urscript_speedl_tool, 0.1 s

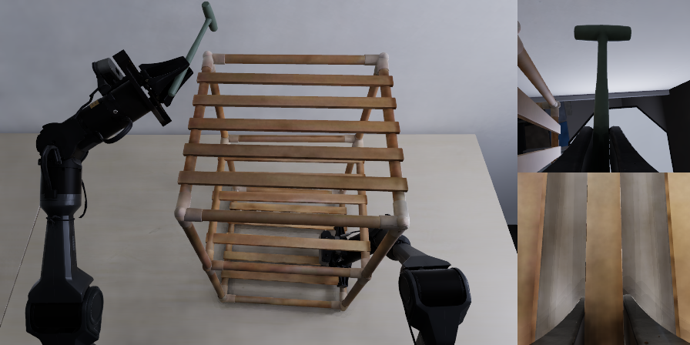R 163 1037 340, -50 87 0, 6 4 100, 20. L -131 445 469, 81 -18 55, -15 -98 -10, 12. Camera 1056, -1 85 52, 100 1 0

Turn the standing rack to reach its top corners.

speedl(in_tool([0.000, 0.000, 0.000, 0.01, -0.03, 0.02]), a=5) # right
rq_move(255) # right
speedl(in_tool([0.000, 0.000, 0.000, 0.00, 0.00, 0.00]), a=5) # left
rq_move(255) # left
